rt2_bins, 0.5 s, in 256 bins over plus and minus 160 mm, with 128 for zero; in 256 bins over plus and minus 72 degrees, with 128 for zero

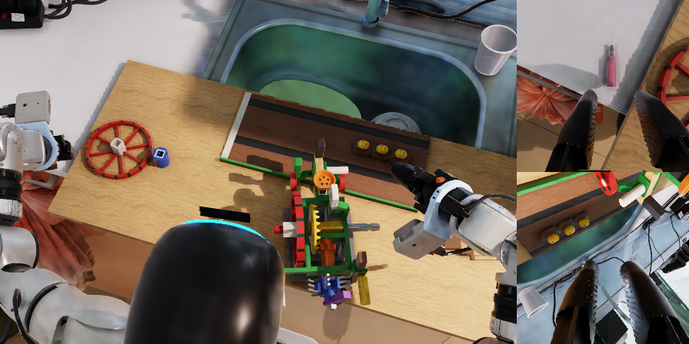R 319 -192 150, 66 49 -56, -7 79 61, 21. L 326 362 45, 47 14 -87, 29 -96 0, 33. Camera -90 -50 860, 47 8 -88, 16 -99 0

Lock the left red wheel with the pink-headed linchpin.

0 128 128 128 128 128 128 190 136 132 113 128 128 128 152
